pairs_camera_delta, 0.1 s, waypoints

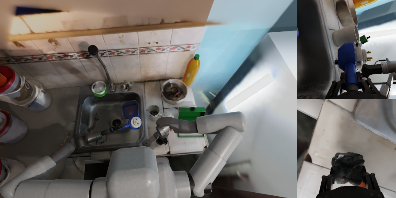R 89 268 1023, 2 46 89, -55 -74 39, 52. L -170 180 991, 88 -25 40, 32 -31 -89, 24. Camera 1238, -2 -45 -89

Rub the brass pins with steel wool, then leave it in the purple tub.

R: position x=+0 y=-7 z=-13 rotation rx=+0.2 ry=-0.3 rz=-0.1 grip=-41 | L: position x=+0 y=+0 z=+0 rotation rx=+0.0 ry=+0.0 rz=+0.1 grip=-24
